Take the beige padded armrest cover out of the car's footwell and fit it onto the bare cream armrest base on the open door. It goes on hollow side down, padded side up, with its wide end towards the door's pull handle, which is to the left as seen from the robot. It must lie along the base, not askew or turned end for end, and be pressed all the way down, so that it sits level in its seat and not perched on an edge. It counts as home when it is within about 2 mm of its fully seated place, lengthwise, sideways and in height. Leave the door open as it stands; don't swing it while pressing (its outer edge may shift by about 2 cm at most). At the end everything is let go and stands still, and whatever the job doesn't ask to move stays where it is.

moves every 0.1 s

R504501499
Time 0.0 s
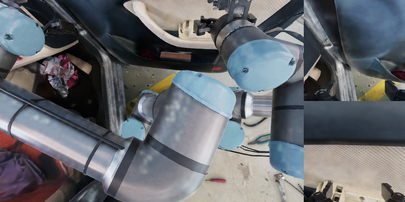C574 R535598338503555584600499497088 L400598341500588547600501496087

R517506495497499499500
R534512488495497498500
R553520479492495498500
R568527468490492498500
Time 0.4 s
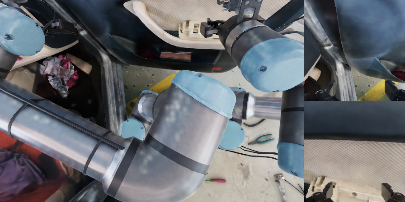C574 R542601336502558582600498499088 L400598341500588547600501496087

R577533457489489497500
R580537448490486498500
R576539440492483498500
R568538436495482499500
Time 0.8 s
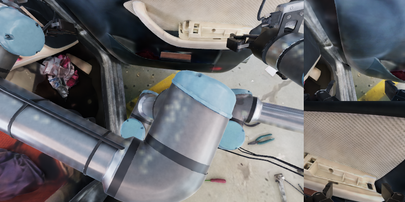C574 R561609325495565576599496510088 L400598341500588547600501496087

R556535435498481499500
R543530440501482499500
R531524448503484499500
R520517461503488499500
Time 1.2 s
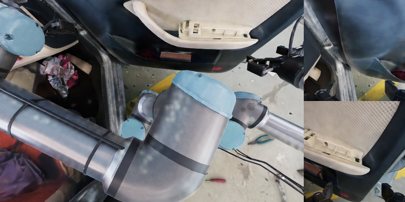C574 R574617311485566574597495524088 L400598341500588547600501496087

R512511474503492500500
R506506485502495500500
R503503492
R502501496
